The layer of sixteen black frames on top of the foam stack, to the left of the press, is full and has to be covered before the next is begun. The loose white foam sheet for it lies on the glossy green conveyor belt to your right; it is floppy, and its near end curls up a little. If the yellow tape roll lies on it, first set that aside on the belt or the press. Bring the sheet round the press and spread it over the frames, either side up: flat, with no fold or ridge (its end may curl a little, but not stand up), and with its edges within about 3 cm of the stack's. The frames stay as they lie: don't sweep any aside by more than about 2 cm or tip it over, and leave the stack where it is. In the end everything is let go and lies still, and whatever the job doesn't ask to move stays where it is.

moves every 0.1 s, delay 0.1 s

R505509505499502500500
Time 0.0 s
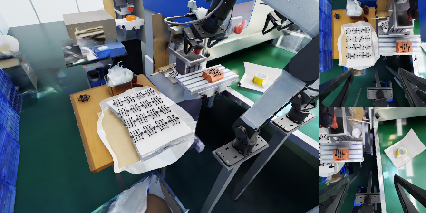C541 R623559441479589540589501545098 L533559393480589540588499547098

R511518511498503500500
R517527517498505500500
R519530522498505500500
R514525522
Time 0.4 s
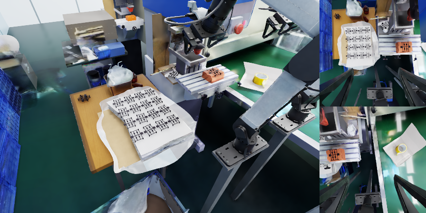C541 R628567444483592537592501539098 L533559393480589540588499547098

R514526524500502500500
R515527525500502501500
R517530526500503501500
R512522521
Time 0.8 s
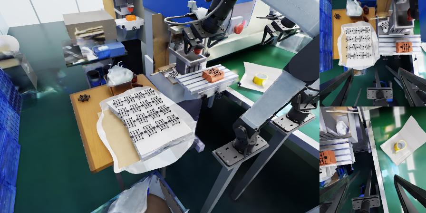C541 R634577450486593534594502534098 L533559393480589540588499547098

R512522521501502501500
R514524523501502501500
R518531525499504500500
R513525520
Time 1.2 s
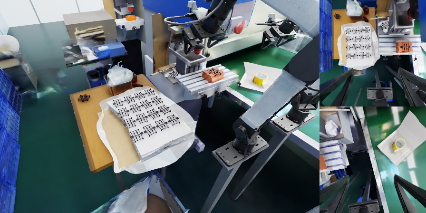C541 R639585455488594533596503529098 L533559393480589540588499547098

R513524520500502500500
R516524521501503500500
R521531524499504500500
R516526519499503500500
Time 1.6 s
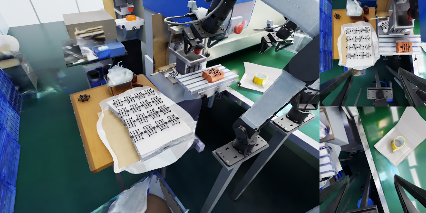C541 R644594461489594531597503524098 L533559393480589540588499547098

R515526519499503500500
R516526520500503499500
R521532523499504499500
R517527517498503499500
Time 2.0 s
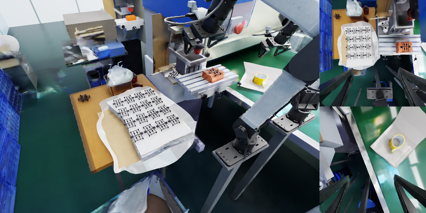C541 R649602467491595530598503520098 L533559393480589540588499547098

R518527517498504499500
R518527519499504499500
R522532523499505499500
R519524519499504499500
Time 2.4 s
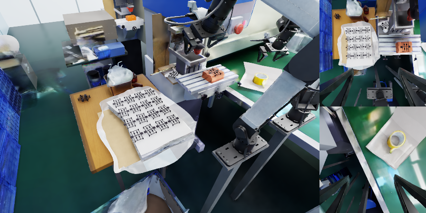C541 R654613471492596525599504515098 L533559393480589540588499547098

R519521522500504498500
R520519526501505498500
R524525529501506498500
R520521521500505499500
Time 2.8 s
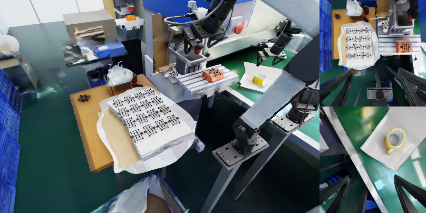C541 R659621477494597524599503511098 L533559393480589540588499547098

R520523519499506499500
R521522522499506499500
R524528526499507499500
R519523519499505499500
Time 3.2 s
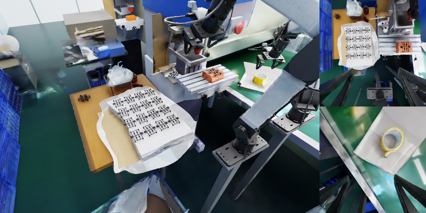C541 R664630483496597522600503506098 L533559393480589540588499547098

R519525516498506499500
R520524519498506499500
R523528523499506499500
R520525516498506499500
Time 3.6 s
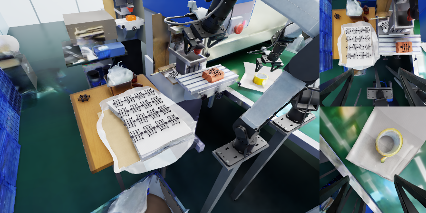C541 R669638489497598520600502501098 L533559393480589540588499547098

R517523511497505499500
R515517512498505499500
R514516512498504499500
R513516506497504500500
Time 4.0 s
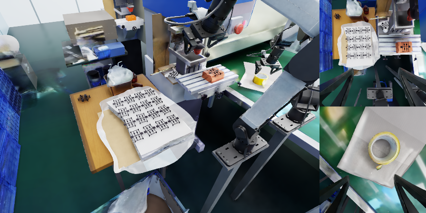C541 R673644494499598520600501497098 L533559393480589540588499547098

R511515502497504500500
R509513500496503500500
R508511501497503500500
R508511502497503500500
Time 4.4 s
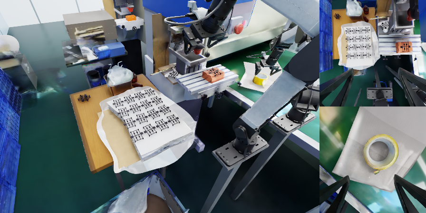C541 R676648496500598519600501495098 L533559393480589540588499547098

R508512500497503500500
R508512499496503501500
R507510498496502501500
R506507497497502501500
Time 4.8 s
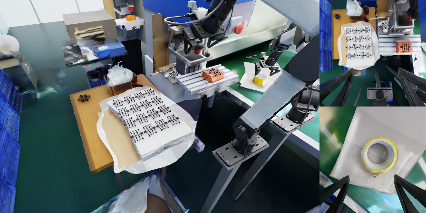C541 R677650498501598518600501493098 L533559393480589540588499547098

R504506495497501500500
R503505495
R503505495
R502505495
R502505496
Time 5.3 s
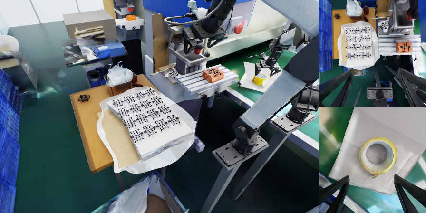C541 R677650497501599517600501493098 L533559393480589540588499547098

R502504497
R502502499
hold
hold
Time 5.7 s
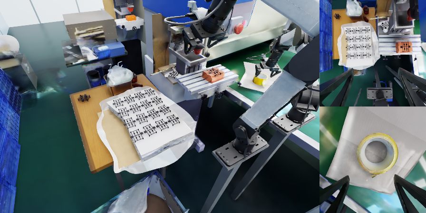C541 R678651496501599515600501492098 L533559393480589540588499547098

hold
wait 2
R502506502
R504513503
R507520506
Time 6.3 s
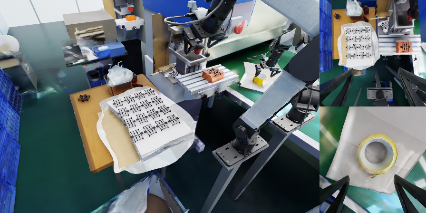C541 R678652497501599515600501492098 L533559393480589540588499547098

R509524508501500501500
R507516508
R506512512
R505507515503499500500
